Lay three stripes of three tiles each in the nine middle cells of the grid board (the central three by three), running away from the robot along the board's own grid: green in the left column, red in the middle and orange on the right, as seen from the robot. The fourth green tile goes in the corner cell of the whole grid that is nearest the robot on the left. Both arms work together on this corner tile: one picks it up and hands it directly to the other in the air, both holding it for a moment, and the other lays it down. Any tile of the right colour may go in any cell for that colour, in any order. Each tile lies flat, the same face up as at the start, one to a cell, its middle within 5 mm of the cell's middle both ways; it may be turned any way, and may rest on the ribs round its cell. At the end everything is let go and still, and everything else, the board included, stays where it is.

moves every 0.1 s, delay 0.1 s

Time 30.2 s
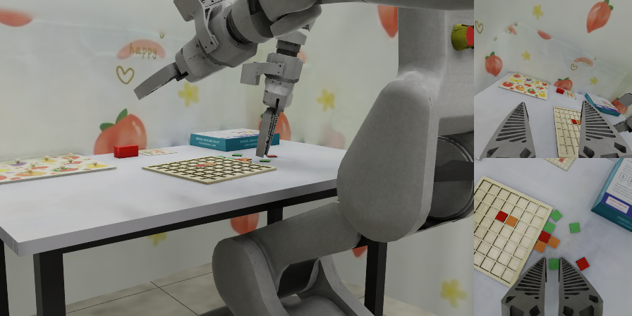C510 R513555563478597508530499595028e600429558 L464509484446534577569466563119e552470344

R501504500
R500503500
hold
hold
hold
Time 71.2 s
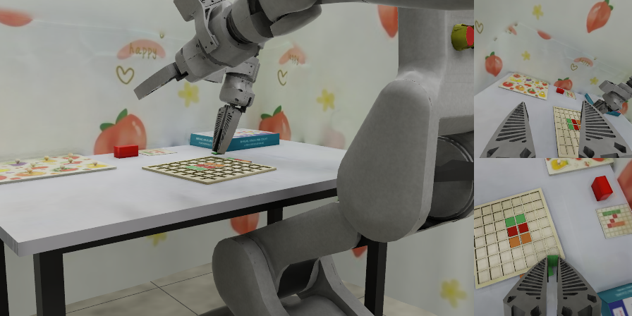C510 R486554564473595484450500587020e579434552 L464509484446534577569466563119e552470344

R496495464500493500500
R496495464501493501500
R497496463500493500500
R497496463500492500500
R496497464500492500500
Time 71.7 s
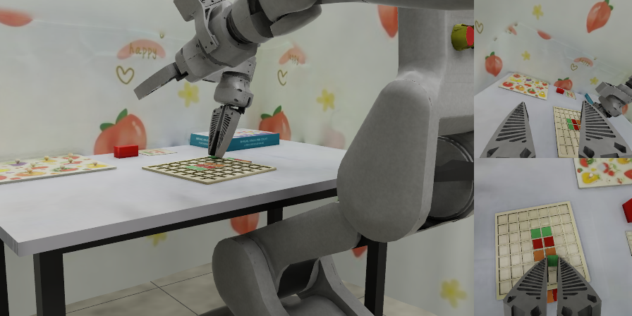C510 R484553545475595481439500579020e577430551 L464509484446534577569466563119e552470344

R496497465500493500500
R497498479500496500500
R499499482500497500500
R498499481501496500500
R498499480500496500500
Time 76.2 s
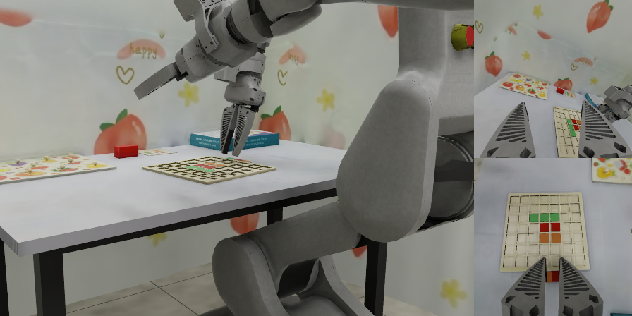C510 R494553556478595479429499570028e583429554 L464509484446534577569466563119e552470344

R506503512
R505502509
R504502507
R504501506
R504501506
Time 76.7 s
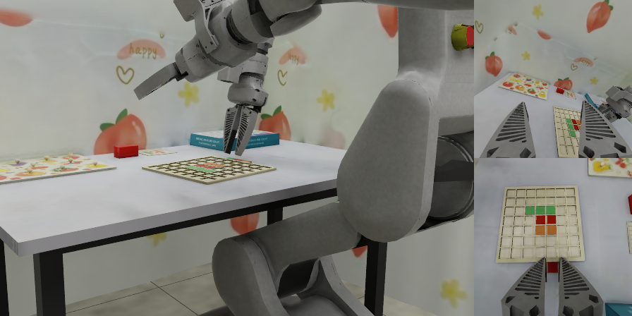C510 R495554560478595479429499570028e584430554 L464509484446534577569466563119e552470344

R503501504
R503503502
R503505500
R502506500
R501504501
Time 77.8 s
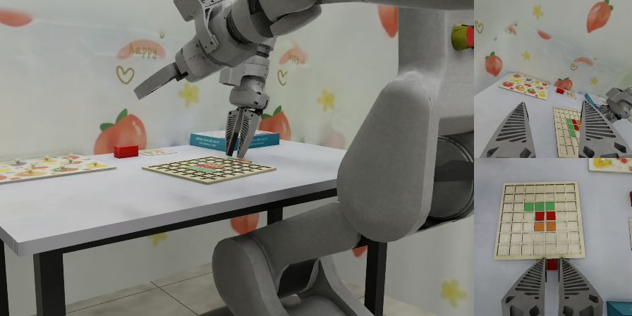C510 R496556561478595479429499570013e584432555 L464509484446534577569466563119e552470344

R502502500500500499494
R502503500500500499506
R502504500500500499505
R502504500
R503503501
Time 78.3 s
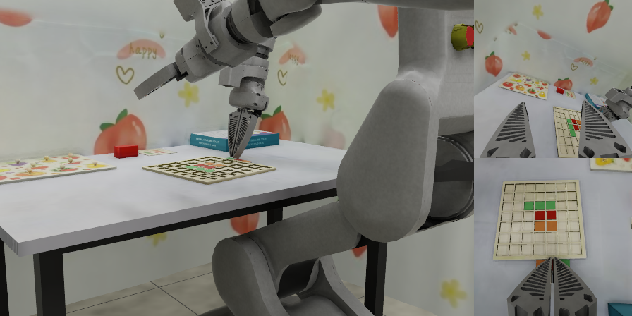C510 R496557561479595479429500570002e583432554 L464509484446534577569466563119e552470344

R503503501
R503502502
R504501504
R506500506
R508500506
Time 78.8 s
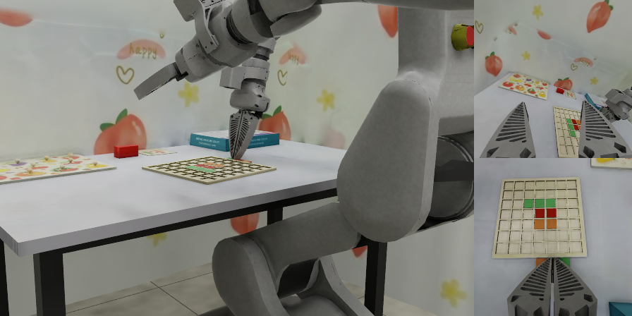C510 R497558562479595479428500570002e584433555 L464509484446534577569466563119e552470344

R508500507
R509500508
R509500509
R509500509
R507500507
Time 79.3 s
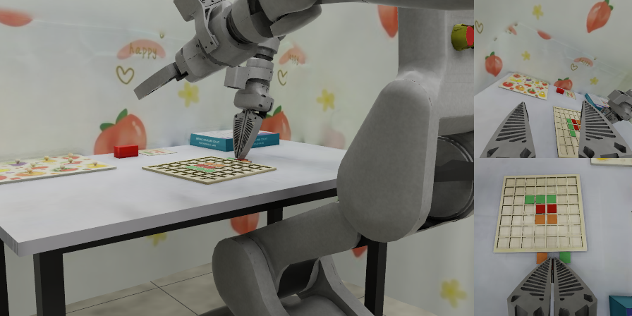C510 R500558564479595478428500570002e586433555 L464509484446534577569466563119e552470344

R505498505
R504495504
R501495501500501500527
R499495499500501500527
R498496500500501500515
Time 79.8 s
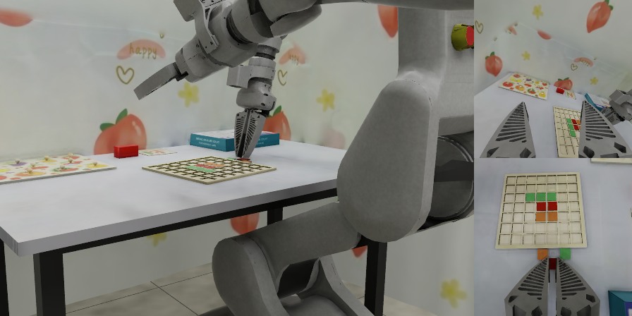C510 R501557565479595478428500570026e587432556 L464509484446534577569466563119e552470344

R498496501
R498497500
R498497500
R498497500
R498497500
R499498500
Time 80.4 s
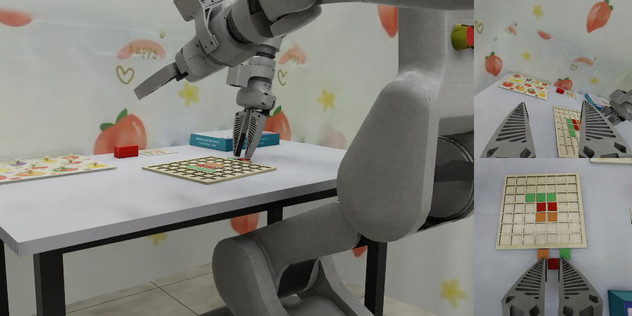C510 R501556565479595478429500570028e586432555 L464509484446534577569466563119e552470344

hold
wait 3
R502500503503500497500
R503500504506499495500
R502500502505499496500
R502502501
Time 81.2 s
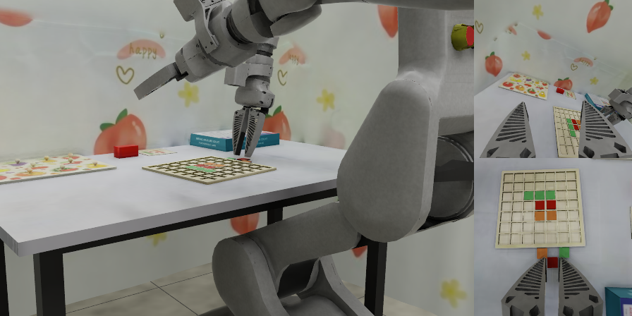C510 R501556566483597483429500570028e584430555 L464509484446534577569466563119e552470344

R502504501
R502506501
R502507501
R503507500
R502506499
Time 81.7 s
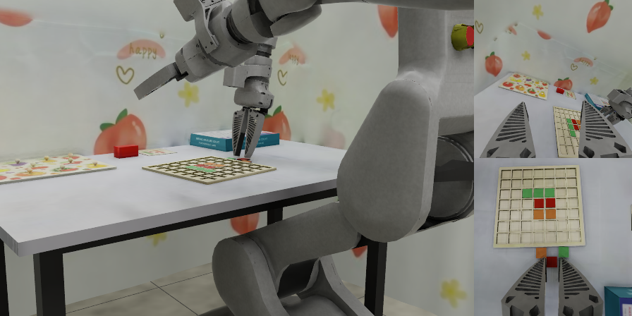C510 R501557566483597484429499570028e583430554 L464509484446534577569466563119e552470344

R502505499
R502504500
R502503500
R502503500
R501502499
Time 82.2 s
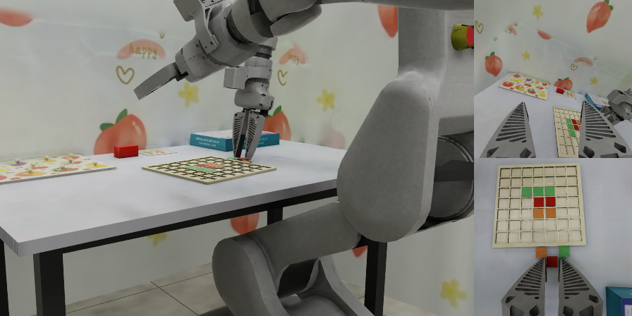C510 R501558566483597484429500570028e583431554 L464509484446534577569466563119e552470344

hold
hold
hold
R500501500500500500486
R501501500500500500486
R501501500500500500493
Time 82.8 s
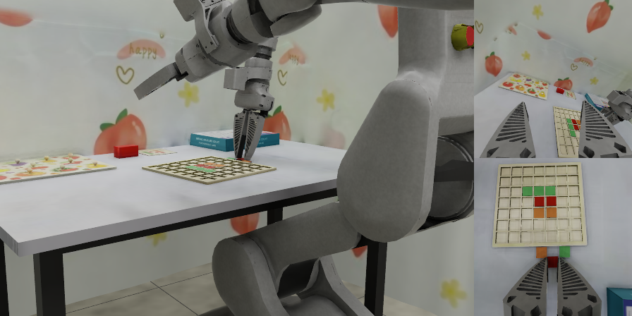C510 R501558566484597484429500570020e583431554 L464509484446534577569466563119e552470344

R500500500500500500494
R500500500500500500494
R500500500500500500495
R500494500500500500505
R500488500
R497487491
R493489483
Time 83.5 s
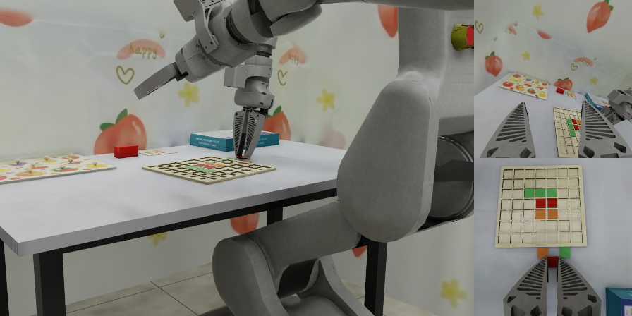C510 R501556565484597484428500570020e583429554 L464509484446534577569466563119e552470344

R488492473
R485493468
R486494466
R491495480
R492497480
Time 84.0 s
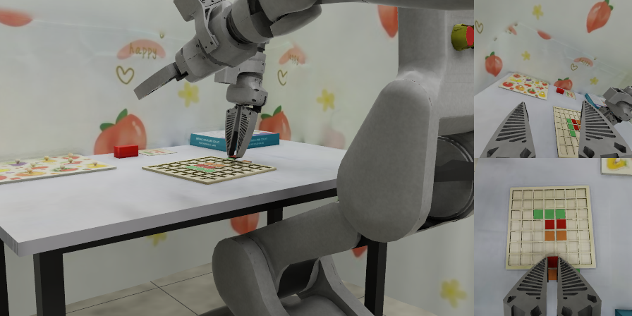C510 R496554551484597483428500570020e579425552 L464509484446534577569466563119e552470344

R488497473
R487497467
R492498479500499500500
R493499483
R492499482
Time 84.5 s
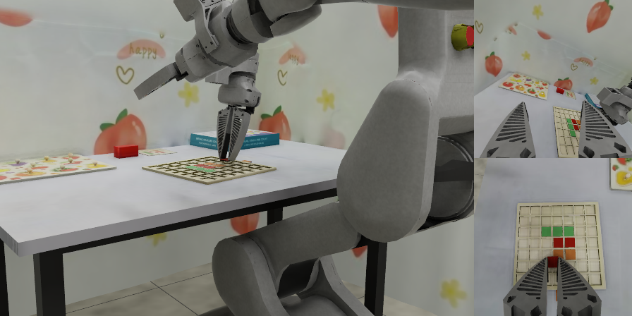C510 R491554539483597484428499569020e574424549 L464509484446534577569466563119e552470344

R493500481
R495501484
R496501487
R498501489
R498501491
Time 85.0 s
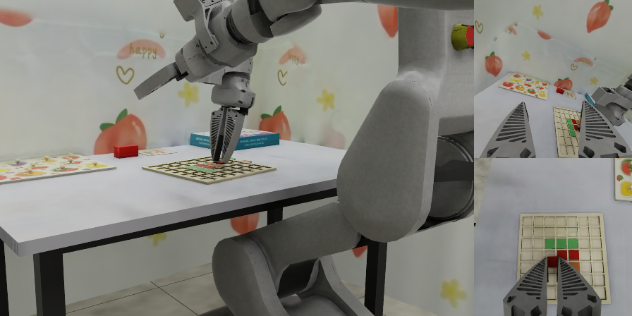C510 R488554532483597484428499569020e571424548 L464509484446534577569466563119e552470344

R498500492
R498500493
R499500495
R500502496
R500504497
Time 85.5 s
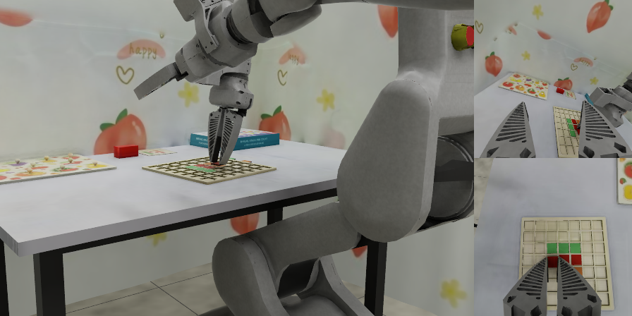C510 R487554530483597484428499569020e570425547 L464509484446534577569466563119e552470344

R500503498
hold
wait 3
R500501500
R500502500
R500501500500500500514
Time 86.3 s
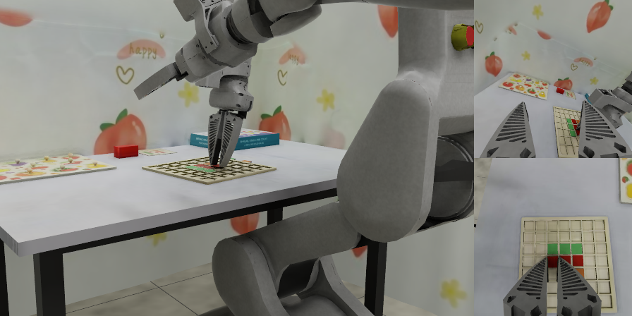C510 R487556530484597483428500569020e570426547 L464509484446534577569466563119e552470344

hold
hold
R500500500500500500492
R500500500500500500491
R500500500500500500495
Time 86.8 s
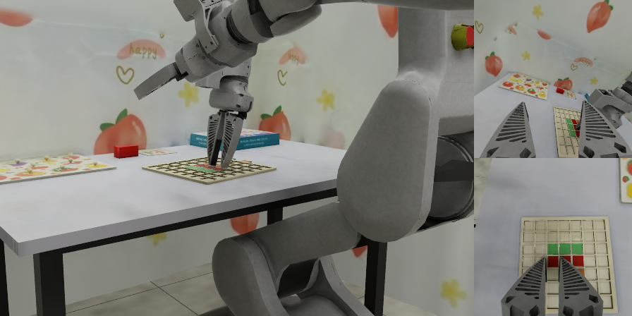C510 R487556530484597483428500569022e570426547 L464509484446534577569466563119e552470344

hold
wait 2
R500497500500500500507
R500493500500500500507
R504492507
R508493516
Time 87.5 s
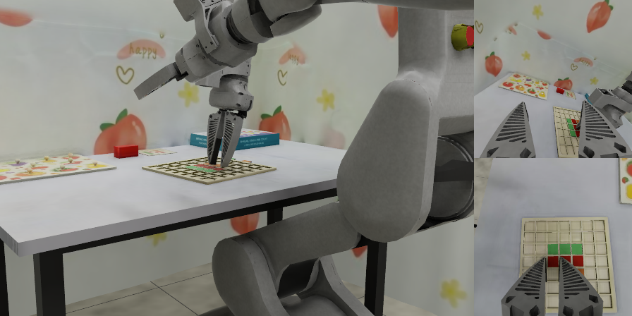C510 R487554530484597483428500569028e571425547 L464509484446534577569466563119e552470344

R513495526
R515496531
R513496527
R513497528
R514498531
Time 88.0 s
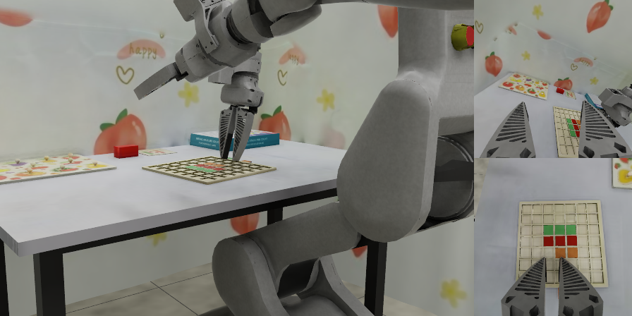C510 R495554543484597483428500569028e577423551 L464509484446534577569466563119e552470344

R513498529
R510498523
R508500519
R507500516
R506501513
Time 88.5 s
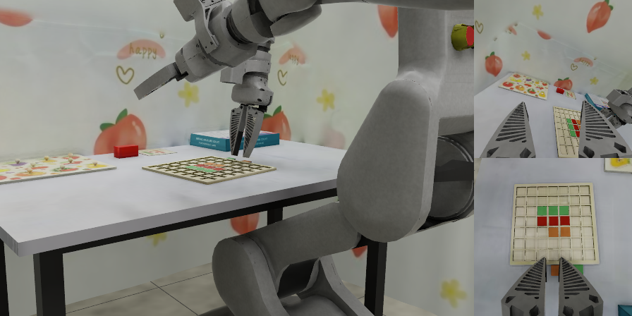C510 R500554554484597484428500570028e582424553 L464509484446534577569466563119e552470344

R506501510
R505502508
R505501507
R504501506
R503501504
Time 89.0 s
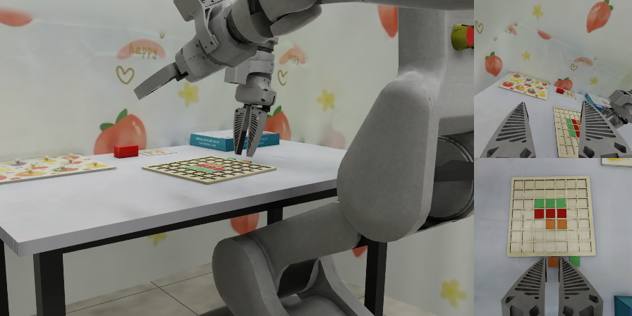C510 R502554558483597484428499570028e584424554 L464509484446534577569466563119e552470344

R503503502
R502505501
R502506500
R502504500
R501502500
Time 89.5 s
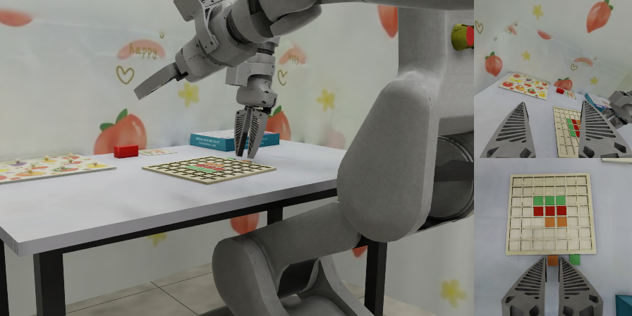C510 R502556558484597483428500570028e584425554 L464509484446534577569466563119e552470344

hold
hold
R501503500
R501505500500500500500
R500505500
R500505500
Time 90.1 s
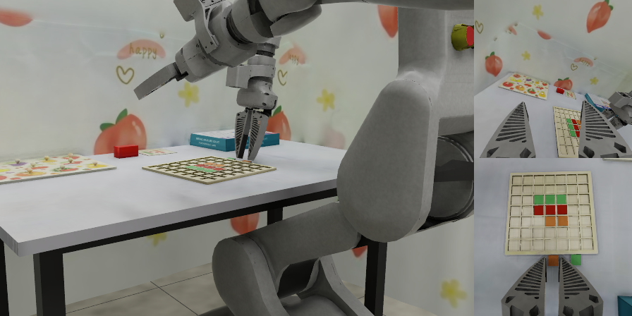C510 R503557558484597483428500570028e584426554 L464509484446534577569466563119e552470344

R500504500
R500504500
R500502500
hold
hold
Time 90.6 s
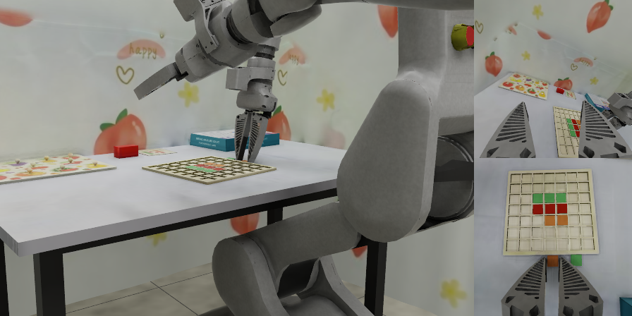C510 R502558558484597483429500570028e584427554 L464509484446534577569466563119e552470344

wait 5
R501501500500500500486
R501501500500500500486
R501501500500500500493
R501501500500500500494
R501501500500500500494
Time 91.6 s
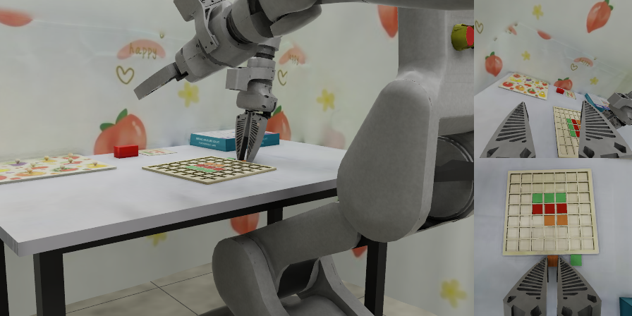C510 R502558558483597483429500570020e584426554 L464509484446534577569466563119e552470344

R501501500500500500505
R501494500
R501488500
R496487492
R493490484
R487492474
R486494470
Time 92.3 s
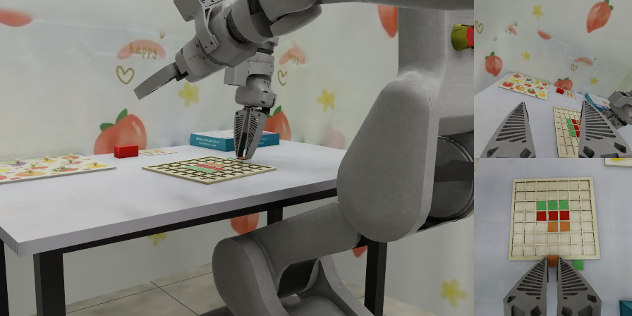C510 R500555552483597483429500570020e583424553 L464509484446534577569466563119e552470344

R487495471
R493497484
R494498487
R492499485
R492499484
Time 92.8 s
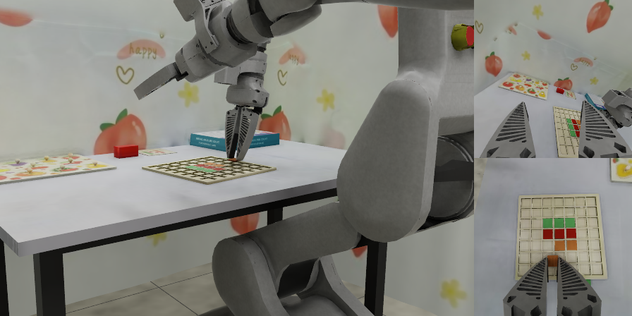C510 R495554542483597483428500570020e578423551 L464509484446534577569466563119e552470344

R495500487500499499500
R497501488
R497500490
R497500493
R498500493
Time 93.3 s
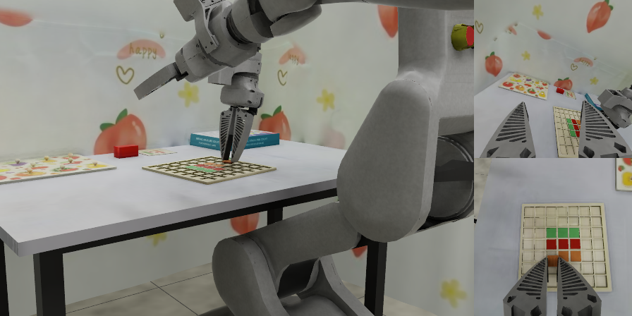C510 R493554537484597483428500569020e575423550 L464509484446534577569466563119e552470344

R498500494
R499500495
R500502497
R500504498
R500504499
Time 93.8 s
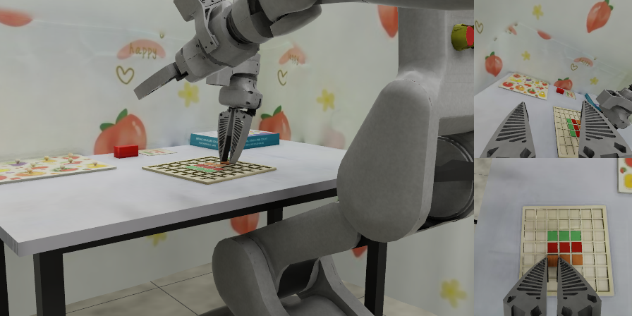C510 R492555535484597483428500569020e574423549 L464509484446534577569466563119e552470344

hold
hold
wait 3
R500501500
R500501500500500500514
hold
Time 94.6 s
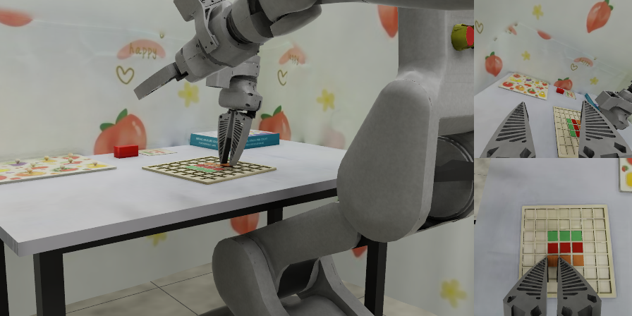C510 R492556535484597483428500569024e574424549 L464509484446534577569466563119e552470344

hold
R500500500500500500492
R500500500500500500491
R500500500500500500495
hold
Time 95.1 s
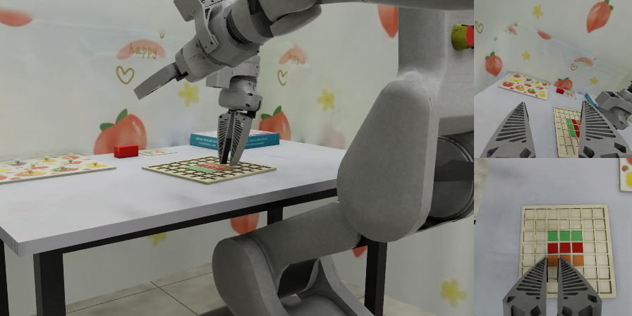C510 R492556535484597483428500569022e574424549 L464509484446534577569466563119e552470344

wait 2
R500496500500500500507
R500493500500500500507
R501492509503501498500
R501493518505501495500
R501495528506501495500
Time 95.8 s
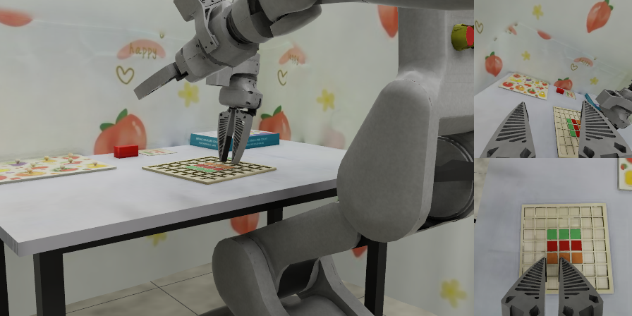C510 R493554538487598486428501570028e573423548 L464509484446534577569466563119e552470344

R501497537506501496500
R502498535505501496500
R502500533504501496500
R503502534504501496500
R502502531504501496500
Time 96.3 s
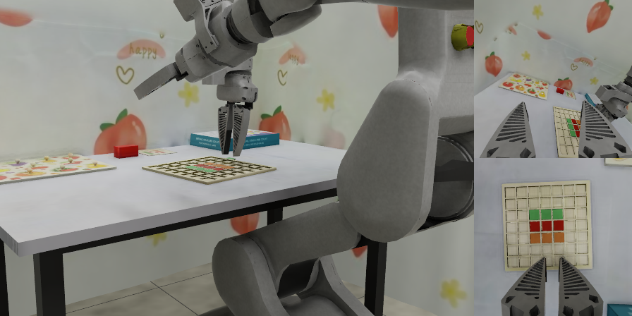C510 R494553556494600495430500572028e569425546 L464509484446534577569466563119e552470344

R501503524503500497500
R500504519502500498500
R501503516502500498500
R501503513
R501502510501499498500
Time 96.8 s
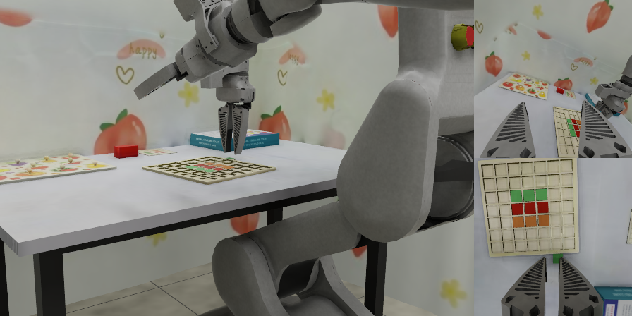C510 R495554566498600499431500572028e566430545 L464509484446534577569466563119e552470344

R501502508
R500502506501500499500
R501502506
R501501505
R501503503
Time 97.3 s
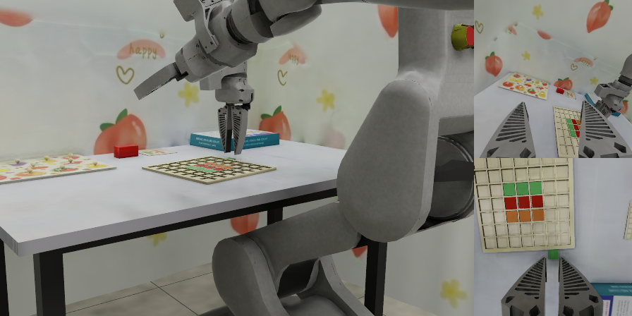C510 R495555570500600500431500573028e565432544 L464509484446534577569466563119e552470344

R501505501
R501506500
R501503500
hold
hold
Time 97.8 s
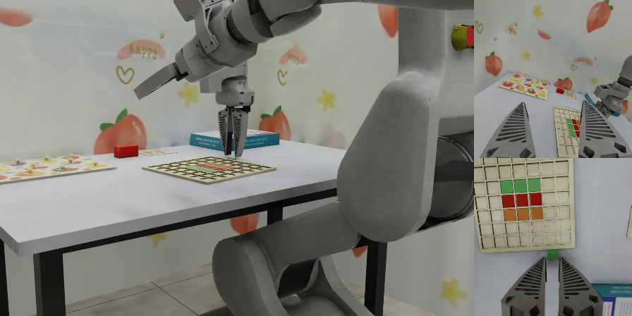C510 R495556569500600500431500572028e565434544 L464509484446534577569466563119e552470344

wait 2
R500502501
R500503501
R500504500
R500505500
R500505500
R500504500
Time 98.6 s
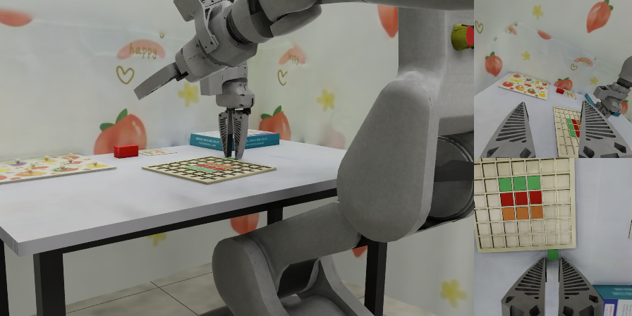C510 R495558570500600500431500572028e565435544 L464509484446534577569466563119e552470344

R500502500
hold
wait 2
R500501500501500500485
R500501500501500500485
R500500500500500500493
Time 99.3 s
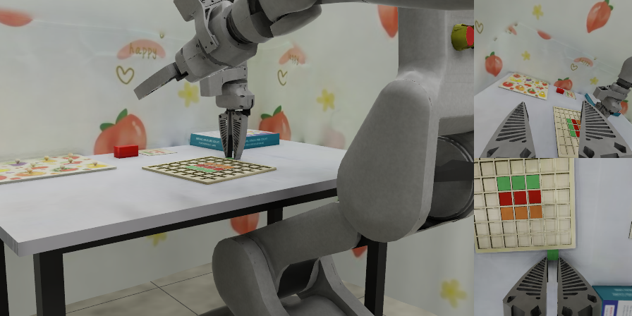C510 R495558570500600501431499572020e565435544 L464509484446534577569466563119e551471344

R500500500500500500494
R500500500500500500494
R500500500500500500494
R500493500500500500505 L506506513499506504460
R500487500 L512512525498513507460
R499488501 L510508521499510505460
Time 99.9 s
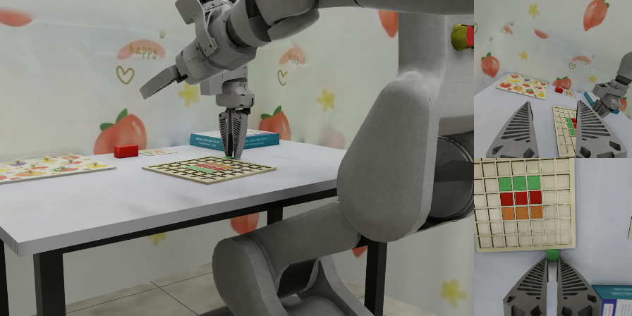C510 R495556570500600501430499572020e566432545 L467511489451533581576470558074e548472344

R504490499503496506500 L509508521499510506460
R509489496506492511500 L514512527499514508465
R508488495504495508500 L510508520500510506489
R512482495504494508500 L510507521499510506500
R518478494507491511500 L513511528498513508500e462513506
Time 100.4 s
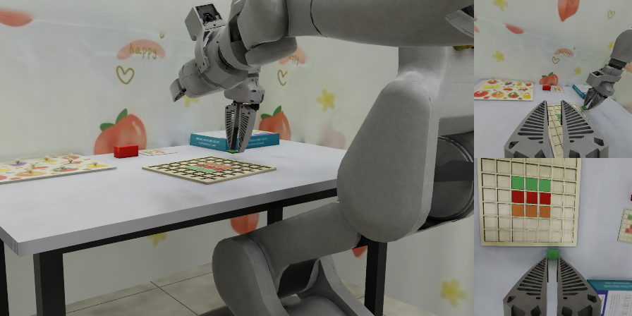C510 R498553569487599508424485564020e576418549 L471516498463530588587479544029e534478345

R514481495504494508500 L510509521499510506500e470509505
R513480495504494509500 L510507521499510506500
R516478495507491512500 L514511527499514508500
R513483493504494508500 L510508521499510506500
R503490497501498503500 L508507521499510506500
